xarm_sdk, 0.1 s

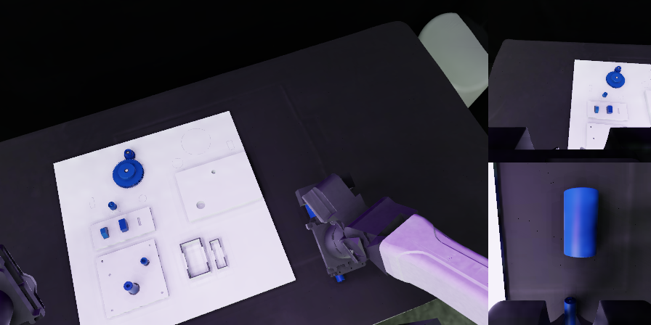R 218 -193 20, 19 -1 -98, -7 -100 0, 11. L 341 253 215, 74 1 -68, 1 -100 0, 25. Camera 157 10 761, 39 -16 -91, -40 -92 -1
right.set_servo_cartesian([218.1, -193.5, 19.8, 180.0, -11.0, -3.9])
right.set_gripper_position(126)
left.set_servo_cartesian([340.7, 252.8, 215.3, -179.6, -47.5, 0.5])
left.set_gripper_position(290)

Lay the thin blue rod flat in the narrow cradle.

right.set_servo_cartesian([229.4, -179.4, 50.7, 179.9, -12.0, -4.1])
right.set_gripper_position(0)
left.set_servo_cartesian([340.7, 252.8, 215.4, -179.6, -47.4, 0.5])
left.set_gripper_position(298)
